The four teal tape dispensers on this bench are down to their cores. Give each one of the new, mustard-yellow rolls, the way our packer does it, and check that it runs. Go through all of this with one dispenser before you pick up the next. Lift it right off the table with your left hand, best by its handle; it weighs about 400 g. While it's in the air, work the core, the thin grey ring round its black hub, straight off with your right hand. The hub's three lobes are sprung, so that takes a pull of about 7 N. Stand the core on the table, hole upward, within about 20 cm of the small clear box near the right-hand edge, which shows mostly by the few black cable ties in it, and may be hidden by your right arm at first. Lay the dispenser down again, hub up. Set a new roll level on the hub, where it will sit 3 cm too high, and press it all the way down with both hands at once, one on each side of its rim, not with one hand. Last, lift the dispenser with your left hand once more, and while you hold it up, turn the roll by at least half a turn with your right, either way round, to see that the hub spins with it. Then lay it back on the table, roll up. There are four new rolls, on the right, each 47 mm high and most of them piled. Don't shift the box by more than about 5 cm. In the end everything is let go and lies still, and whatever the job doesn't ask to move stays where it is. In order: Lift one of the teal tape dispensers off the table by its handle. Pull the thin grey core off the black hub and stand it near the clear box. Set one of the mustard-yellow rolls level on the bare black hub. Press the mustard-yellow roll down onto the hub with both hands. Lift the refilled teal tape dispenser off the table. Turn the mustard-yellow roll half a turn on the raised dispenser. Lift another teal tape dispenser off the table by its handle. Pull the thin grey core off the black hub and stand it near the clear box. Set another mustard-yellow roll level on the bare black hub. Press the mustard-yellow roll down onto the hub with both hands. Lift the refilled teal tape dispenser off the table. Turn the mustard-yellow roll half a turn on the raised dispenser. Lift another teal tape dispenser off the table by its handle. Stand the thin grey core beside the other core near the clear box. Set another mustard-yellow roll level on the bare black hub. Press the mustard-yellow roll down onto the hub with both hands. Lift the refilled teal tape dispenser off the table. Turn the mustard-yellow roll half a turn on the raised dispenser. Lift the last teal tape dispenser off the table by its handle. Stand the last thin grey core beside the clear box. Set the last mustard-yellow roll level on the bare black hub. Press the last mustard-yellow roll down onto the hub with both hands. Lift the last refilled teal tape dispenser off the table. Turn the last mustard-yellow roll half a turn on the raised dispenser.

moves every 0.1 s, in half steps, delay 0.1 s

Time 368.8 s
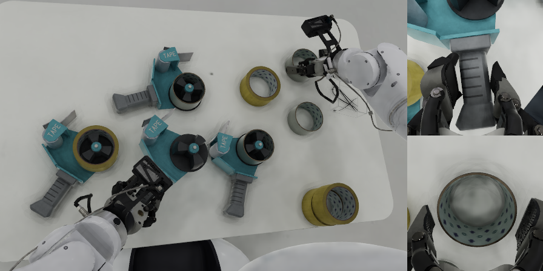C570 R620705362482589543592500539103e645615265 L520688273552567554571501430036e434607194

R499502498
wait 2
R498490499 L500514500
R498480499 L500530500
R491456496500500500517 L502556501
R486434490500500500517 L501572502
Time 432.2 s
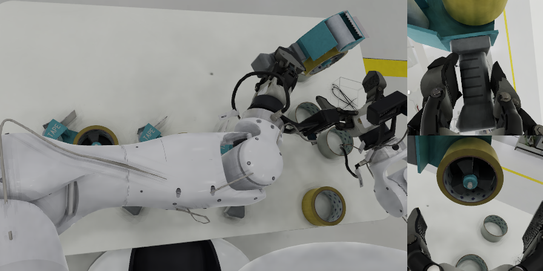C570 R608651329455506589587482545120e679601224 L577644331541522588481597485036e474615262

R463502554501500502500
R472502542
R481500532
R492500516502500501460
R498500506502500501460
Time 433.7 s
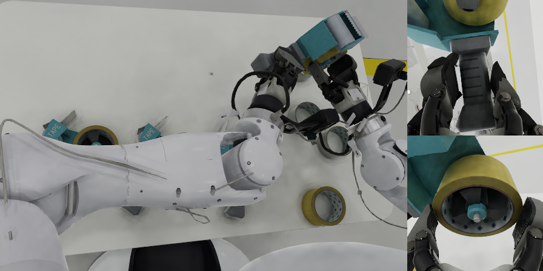C570 R601651339454505589576553536096e672612225 L577644331541522588481597485036e474615262

R500500500454504587490
R500500500454504587490
R500500500457506586490
R500500500457506586490
R500502500454506587490
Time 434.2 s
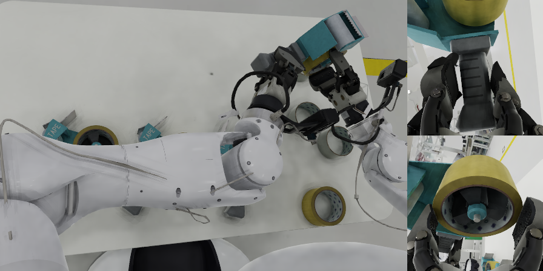C570 R601651339454505589508600499095e670616222 L576644331541522588481597485036e474615262

R502500499454504587490
R502500499456504588490
R500502500457506586490
R500502500454506587490
R502500501454506587490
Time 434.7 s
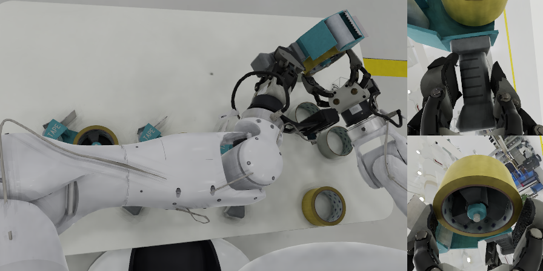C570 R601651339454505588433564462095e666621217 L576644331541522588481597485036e474615262

R502500501454506587490
R502500501454506587490
R502500501465506569490
R502500501475504549490
R502500501487502527521
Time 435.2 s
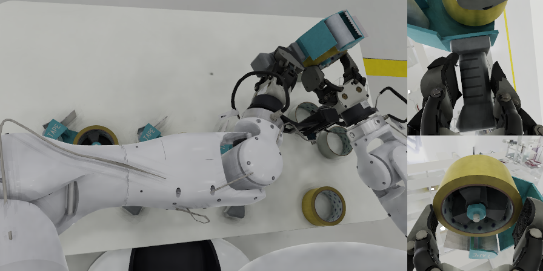C570 R601651339454504589411492454095e660627213 L576644331541522588481597485036e474615262

R502500501495502513521
R502500501497502505517
L493502504
L493504504
L493502504
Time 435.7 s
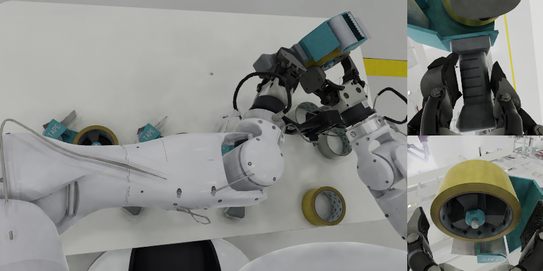C570 R601651339454505589412486455114e659628212 L577644331542522588481597485036e474615262

L495502503
L497502503
hold
hold
hold
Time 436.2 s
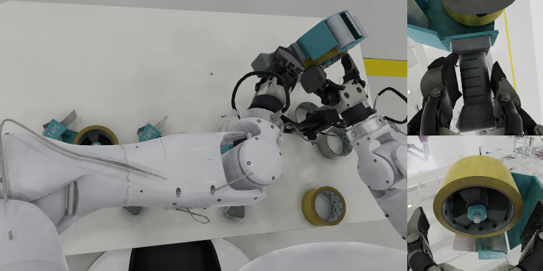C570 R601651339454505589412486455114e660627211 L577644331541522588481597485036e474615262

hold
R507500489
R512500476
R536502466501498498500 L490508499493500494490
R554502460 L482518499488498491490
R550508474505490474494 L456540501472492480490
R533510484510482455494 L440558499459492468490
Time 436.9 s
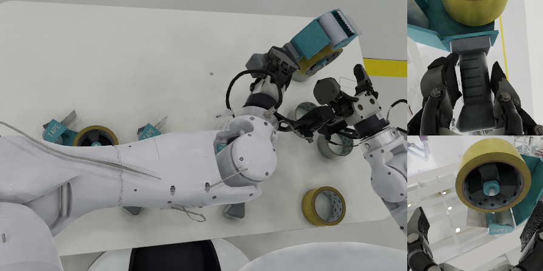C570 R609651332452506587412493452113e665621208 L573649331542529586489596473036e469615259

R512506493515474434495 L425568501453490465490
R491510494518466416500 L419572501451488464490
R481504495520460408500 L421570502452486463490
R481502495521460406500 L421568502450488462490
R481500493522460409500 L418572503450488464490
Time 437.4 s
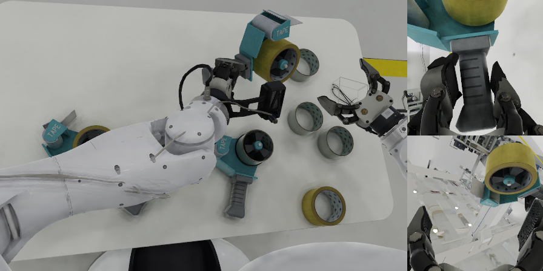C570 R609654330443535574450557435108e676608215 L554667331548550572524572434036e456616249

R479500492521460411500 L414574504451486464490
R481500495521460412500 L418572503452486463490
R478496496521460419500 L418574503450488462490
R478496498522452431500 L420572506451488464490
R476496498522444440500 L420572506453486465490
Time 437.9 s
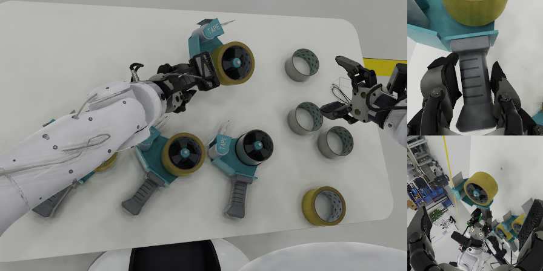C570 R604656328454563563532578446108e679600226 L534686331561561551548523415036e450616243

R482500499523434444500 L441572503465490474490
R482502497522426446500 L462576504477492484490
R489504501524424442500 L490564499488496489490
R487502501524422440500 L499556496
R483500502524422442500 L506538491
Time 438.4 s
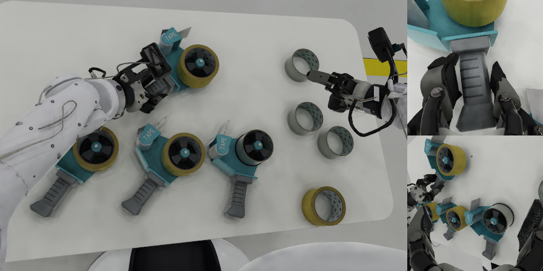C570 R599658325454577545587549505108e678598236 L524703333566560544555501416036e455619245

R481500501523422444500 L508524492
R481500501522428448500 L507510496499502498519
R481500501521432452500 L506506493498502499519
R485500502515452467500 L502504492500502500516
R491500502508472479500 L501508490
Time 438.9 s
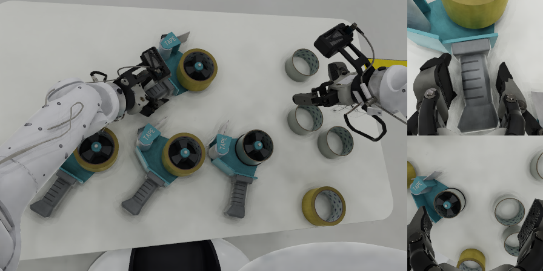C570 R595658325466587535576504565108e673598247 L525705333567560545555501416053e458620246

R499502502503488488500 L501508490
L501508490
L500508492
R504502501 L500506494
R504502501 L499504496
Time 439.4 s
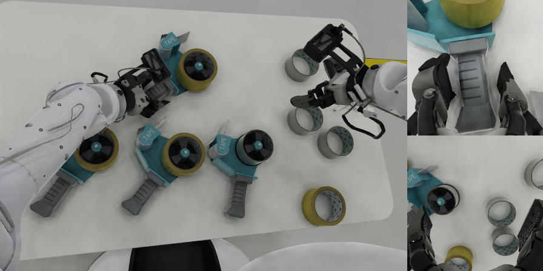C570 R594658325468589534573500569108e672598249 L525706332567560544554501416053e458620246

hold
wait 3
R510498492500504500500 L500488500
R519498484500510500500 L500476500
R532494471500518500500 L505450497498498501500
R545492462499522502500 L508432494
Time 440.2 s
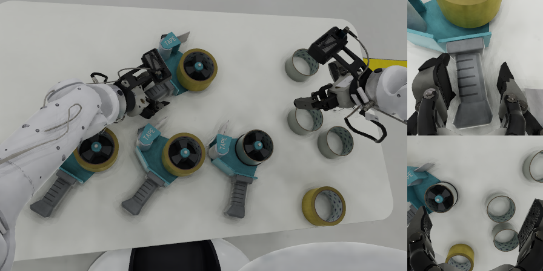C570 R598658322472589537578499562108e674596247 L525702331566562543555500416053e455619244

R540494465500516500500 L531430467495494505535
R531496475501512498500 L548444442489488512535
R512496487500506500500 L575452412484488514522
R503498495 L581460405481486516505
L587464399479486515500
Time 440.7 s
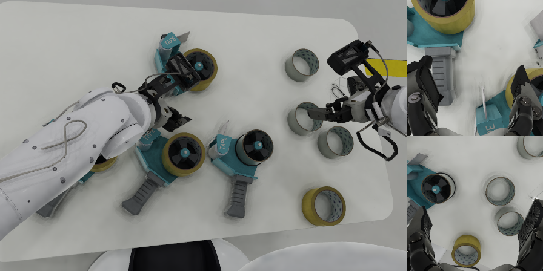C570 R605657317475589539584499555108e679592240 L536690316552574543565498424088e450618239

L589468397479486517500
L591478398481488516500
L591490398481488516500
L588504395479486517500
L592508396479486515500
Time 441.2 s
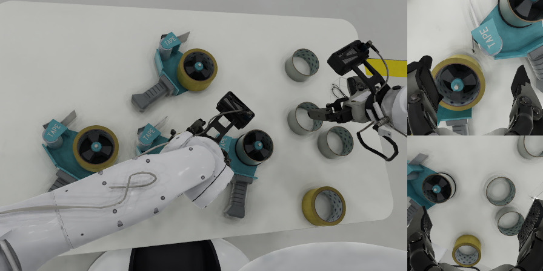C570 R604657317475589539584499555108e679592240 L555687291530589533577498437088e463625241

L586510403481488516500
L577512411481488518500
L556508438487492511500
L537504462494496507500
L514504485497496505500
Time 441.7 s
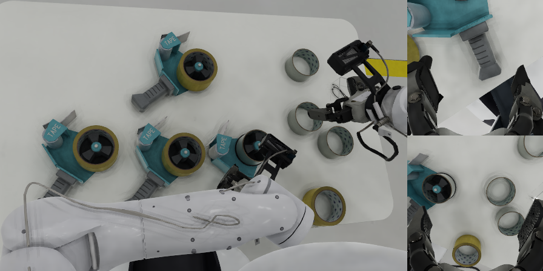C570 R604657317475589539584499555108e679592240 L571690271516596523584500445088e482630245

L507498496e510504494
L499498504e502504492
hold
hold
hold
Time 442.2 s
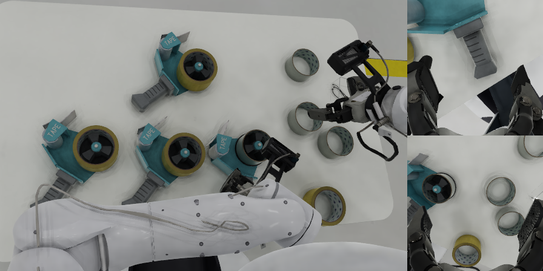C570 R604657317475589539584499555108e679592240 L572690271515596522584500445088e485631244

hold
L502512501
L502524501
L503550497500498500500
L505570497500496500500
L502576492
L502568492e519520453
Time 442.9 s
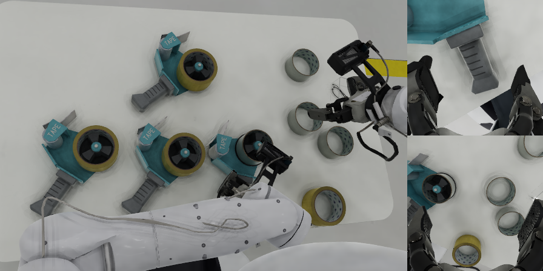C570 R604657317475589539584499555108e679592240 L573703271515596523584500446088e487634239

L500544494e515516460
L498524493
L500508500500498500460
L502502501500498500460
L502500501501498498460
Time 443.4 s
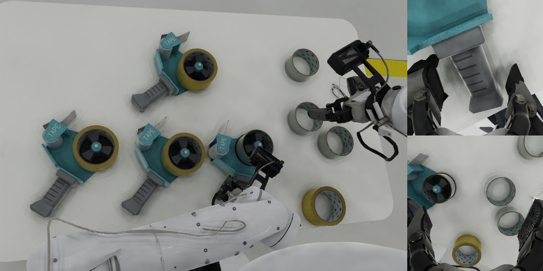C570 R604657317475589539584499555108e679592240 L573709270514596523585500447056e489636234

L500500500500500500460
L499502498500500500460
L499502498500500500464
L499502498500500500464
L498502499500500500464
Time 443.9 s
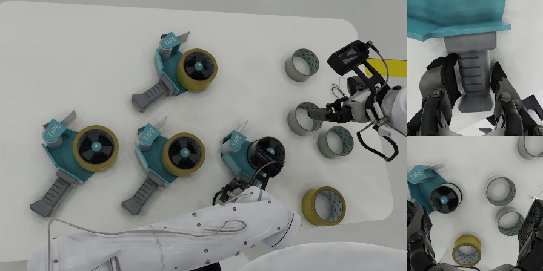C570 R604657317475589539584499555108e679592240 L574709270515596523585499447037e488636234

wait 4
L498500501500508500490
L495500505500516500490
L488500513499532502490
L486500521501544502490
L484500523502540501490
L486498521502534501490
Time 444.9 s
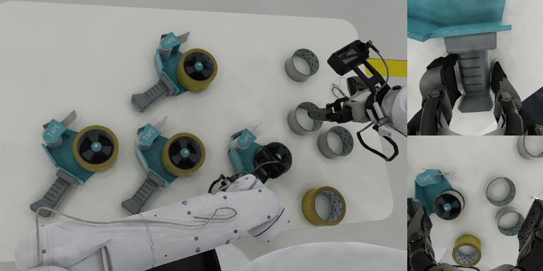C570 R604657317475589539584499555108e679592240 L572709272521596518568499427037e485634238

L490498516501518502540
L495498511502506501540
L499498504502502501533
L501498502500502500513
L505486503503502495500
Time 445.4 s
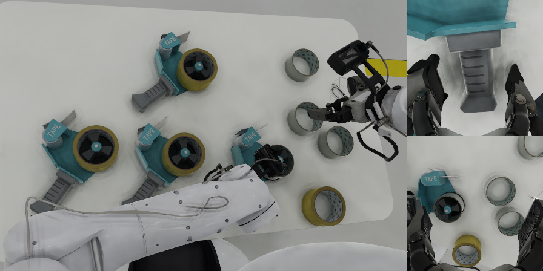C570 R604657317475589539584499555108e679592240 L570709274522596515559499419076e480632240

L507476506509502488500
L509460504520506472494
L512450503525508459494
L508456500532508450500
L510462503538510444500
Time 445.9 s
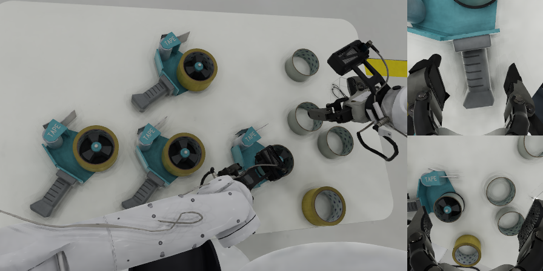C570 R604657317475589539584499555108e679592240 L574699277550580532554500416070e470632234

L502478494525508459500
L497490495515504475500
L502492499508502486500
L496504499
hold
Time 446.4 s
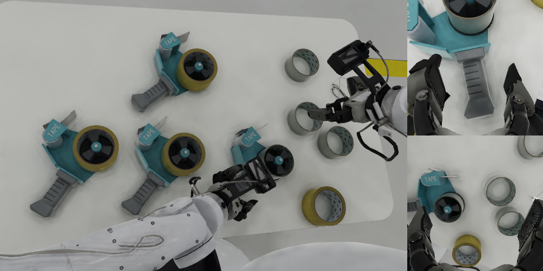C570 R604657317475589539584499555108e679592240 L574696276568562540551500414070e460630226

hold
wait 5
L500506500500496500500
L501514498500494500500
L499534496500492500500
L499548496499492502500
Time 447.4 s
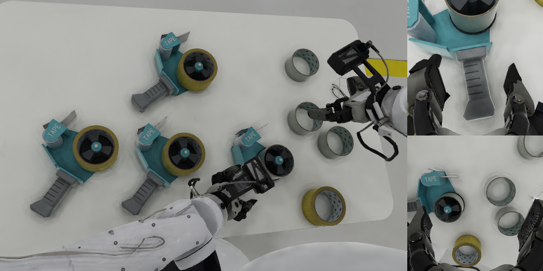C570 R604657317475589539584499555108e679592240 L574698277567561543554500416070e461631225

L500550494
L501540496
L501524498
L499512496
L502504494501500498460
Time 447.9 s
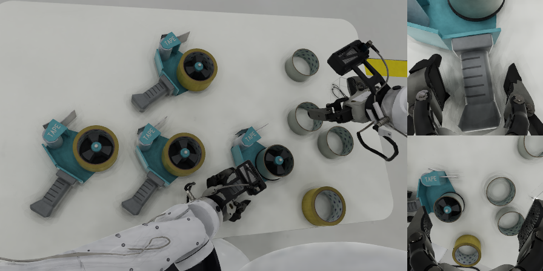C570 R604657317475589539584499555108e679592240 L574706276565562544556500417070e465633224

L501502496500500500460
L501502496499500502460
L499502498499502502462
L497504497500502500465
L499504498500500500465
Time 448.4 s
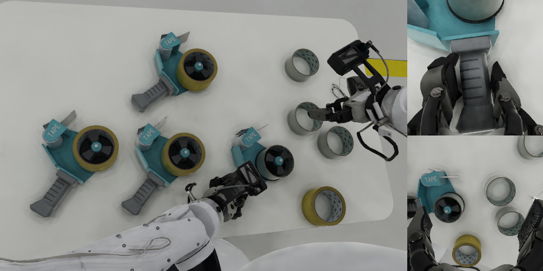C570 R604657317475589539584499555108e679592240 L574706276566561544556500417036e465633224

L499504498499500502465
L499504498
L499504498
L499504498
L499504498
R487502501 L499494498
R473504501 L499484498
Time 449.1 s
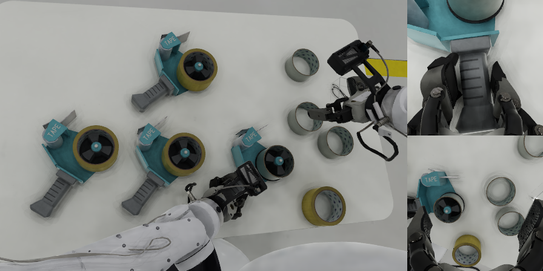C570 R604657317475589539584499555108e677594242 L574706276565562544556500417036e464633224

R438510500500496500500 L498460499
R411516499500492500500 L503436505
R395516499499490502500 L496414522
R396516502499492502500 L486404538503500495490
R423512501499494502500 L460406564505500495490
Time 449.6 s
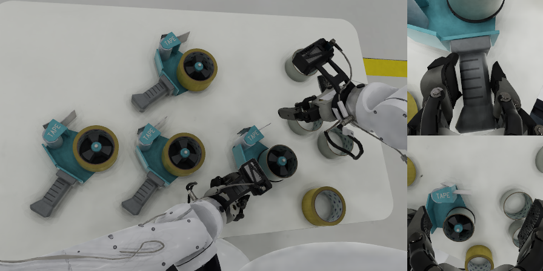C570 R584660318474589538581499558108e670601251 L570694277564564543556499417036e458629226

R449508499 L448406579505500495490
R479504501 L434432592505498497490
R492502500 L434452594505498497490
L448474573
L465482555507498498490
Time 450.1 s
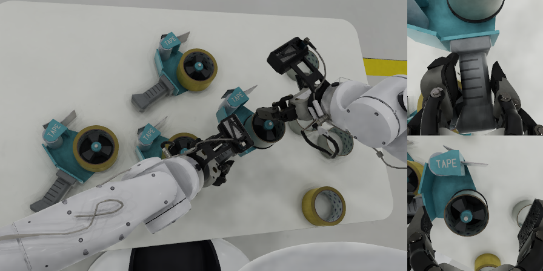C570 R578661317472588538580500560108e664605256 L555682295564563543556499417036e448621230

L489486526
L500486515
L506486510
L506486508
L506486508
L506486508
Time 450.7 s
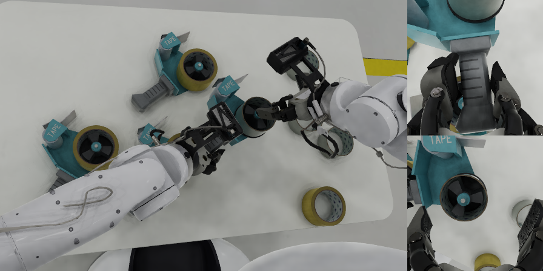C570 R578661317473589538580500560108e664605256 L553682297564563544556500417036e447620230

L505488505
L505492503
L504494501
hold
hold
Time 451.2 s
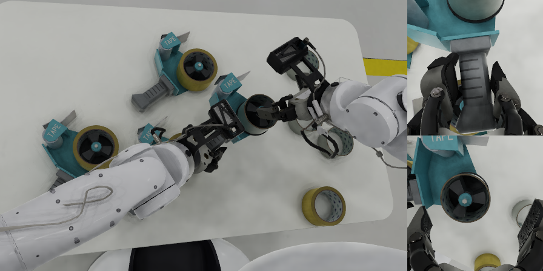C570 R578661317473589538580500560108e664605256 L554681298565562544556500417036e447620231

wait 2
R497508497
R493516494
R485536486
R482552481502500501500
R484560481
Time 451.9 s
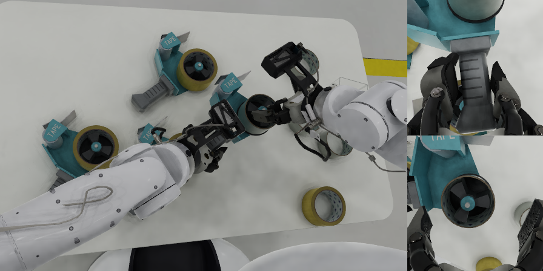C570 R576667316473588539581498559108e663608255 L554681298565562544556500417036e447620231

R490562485
R496548493
R500534494
R499516498500500500460
R499508498501500498460
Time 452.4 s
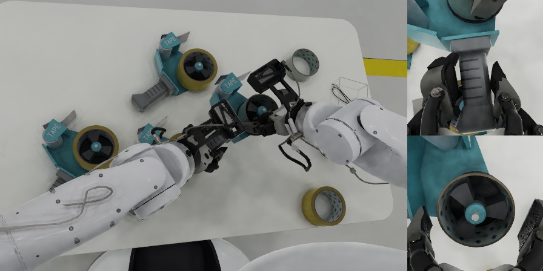C570 R575678314473588539581498559095e661611254 L554681298565562544556500417036e447620231

R498502499500500500460
R500502500500500500460
R500502500500500500460
R500502500500500500460
R500496500489500510490
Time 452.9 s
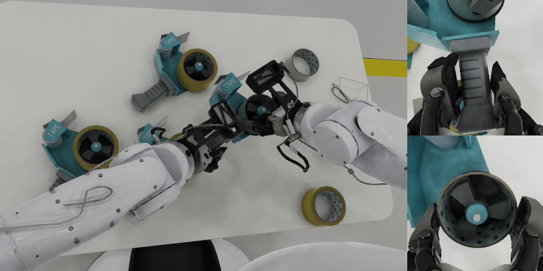C570 R574678314473588539581498559087e661611254 L553681298565562544556500417036e447620231

R500492500480500522490
R502488501497500505490
R502488501517500484490
R498486499523500475490
R496486499521500475490
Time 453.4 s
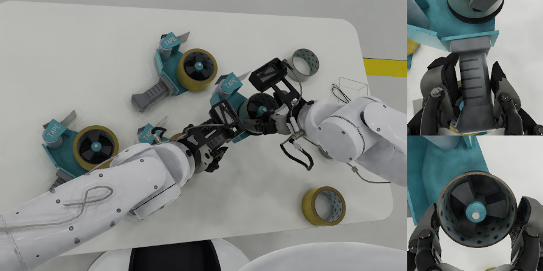C570 R575676314476588541581494559087e662611254 L554680298566561544556500417036e447620231

R496486499503498497490 L498504499
R496486501487498519490 L496504501
R501484504481500526490 L496504501
R499484502479502525490 L498504499
R499484502497502503490
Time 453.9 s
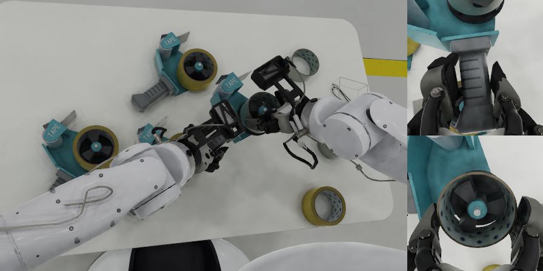C570 R575673314467589532580508559087e662610255 L554680298566561544556500417036e447620231

R499484502517500484490 L498504501
R492482498523498477490 L496504501
R492482498523498477490 L496504501
R492482500504498499490 L496504499
R493484502487498519490 L498504499
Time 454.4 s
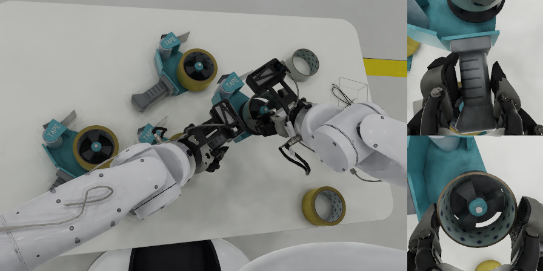C570 R575671314480588543580489559087e660609257 L554680298566561544556500417036e447620231

R500482506481500526490
R503484505479502525490
R501484502499502504490
R500486500517500484490 L505494497
R493474494512498487490 L504496499
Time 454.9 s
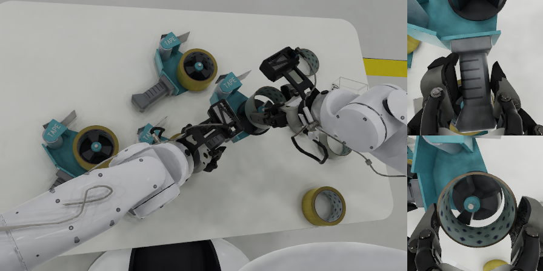C570 R575668315472588538581500559087e663608255 L553681298565562544557500418036e447620231

R493462496 L504496499
R495458503 L502496499
R495458503 L502496499
R498474501
R498488501
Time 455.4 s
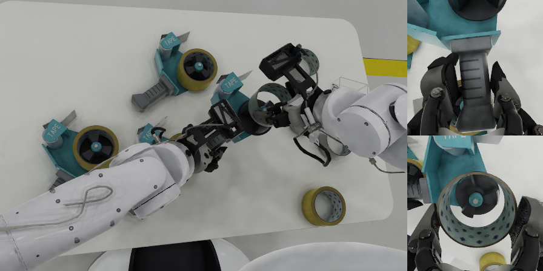C570 R574660314474588539581498559087e663606257 L554681298565562544556500417036e447620231

R500496500
R498496499
R498496499
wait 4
R511494499
R521488497500498500490
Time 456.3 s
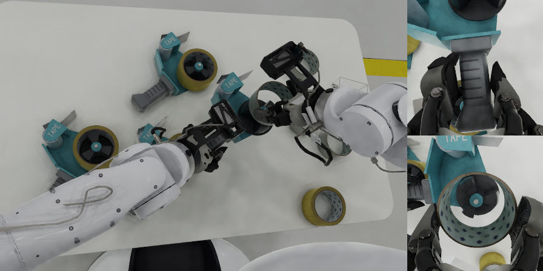C570 R575659314473588539581498559087e665604255 L554681298565561544556500417036e447620230

R565488498500494500490 L509504490
R602490498500492500490 L518508480498502501490
R637498499501494498490 L546516450497502503490
R648502497501492498490 L568522429497502503490
R654508495499492498490 L584526408495504503490
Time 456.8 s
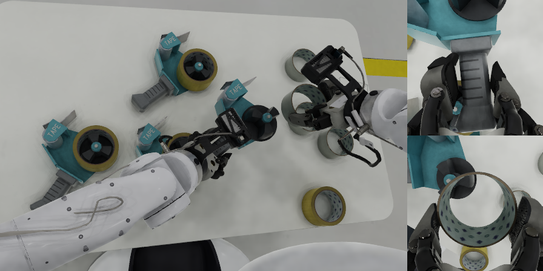C570 R597656312468588536574500567087e677593242 L561683291564563544556501417036e451623230

R656512498499494496490 L580528409497504505490
R649534498499494496490 L561520433
R642552496499494498490 L541514455
R635572490497494497490 L513512483
R631582489497494497490 L504506491
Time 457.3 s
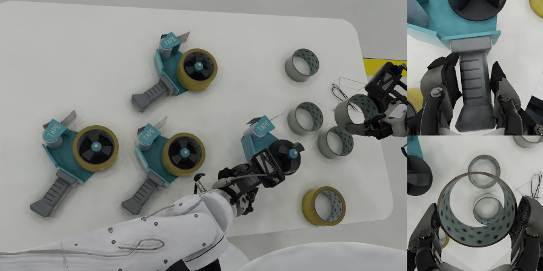C570 R631665312464587533567499574087e684579227 L574687276563565542555501416036e459629228

R627586490497492497490 L500504500
R627584490497492497490
R612584490498492499490
R602586490498494499490
R567590491
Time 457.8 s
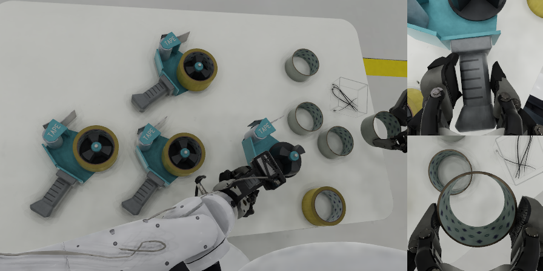C570 R661685311462587530560499580087e684583228 L574688276563565542555501416036e459630228

R535590493496498499490
R506582493
R500574494
R497552495
R500534494
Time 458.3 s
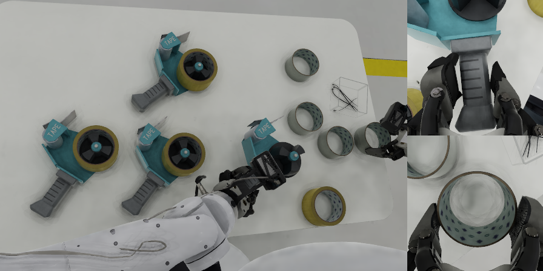C570 R665702311462588528559500580087e680593234 L574688276563565542555501416036e459630228

R501516496500500500517
R500510494498500499517
R502506494498500499514
R501504496
R501504496
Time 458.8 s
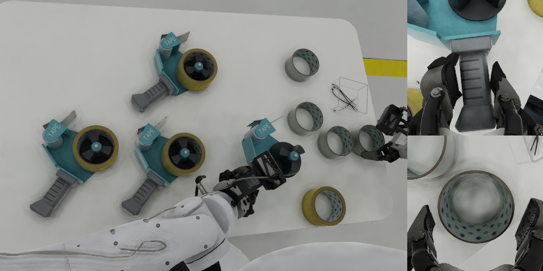C570 R665704311462588529560500580102e679595235 L574688277563565542555501416036e459630228

R501504496
hold
hold
hold
R501488498 L500516500
R500476500 L501530498
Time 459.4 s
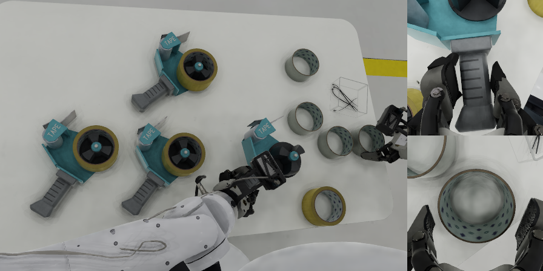C570 R665704310462588528559500580102e680593234 L574689277563565542555501416036e460630227

R490456489500506500518 L499558496
R480440480502512501518 L501576496
R460450446501522498511 L497574495
R443466419501532498500 L499558496
R423480391496536501500 L501536496
